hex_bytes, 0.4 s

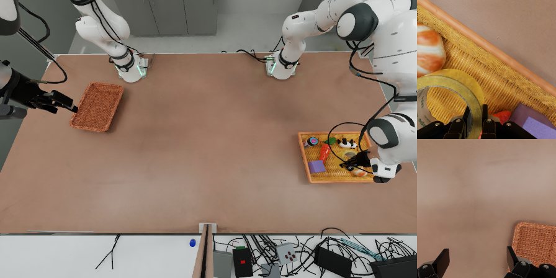R -506 496 282, 10 99 5, -99 10 3, 79. L 689 839 151, -1 100 -1, -83 -2 -56, 18. Camera 938, -1 94 33, 100 1 0

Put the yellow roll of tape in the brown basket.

762559A7EB0C7F07DD33D442ADA59555A7358CAFFD
